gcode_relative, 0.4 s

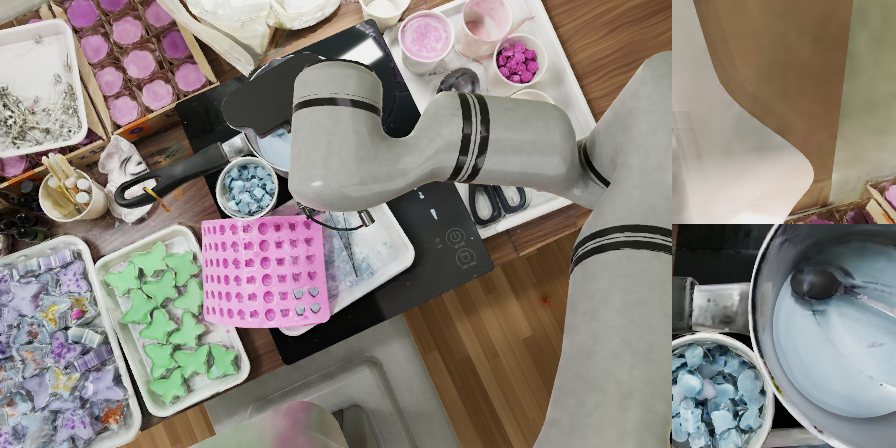R 245 -201 105, -1 1 -100, 8 -100 -1, 9. L 531 322 150, 80 -23 -56, -28 -96 -1, 66. Camera 164 -171 771, 8 -2 -100, -42 -91 -1

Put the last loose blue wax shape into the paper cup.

T1 G91 G1 X15.7 Y45.8 Z59.0 A-0.1 B0.1 C0.0 S3.6
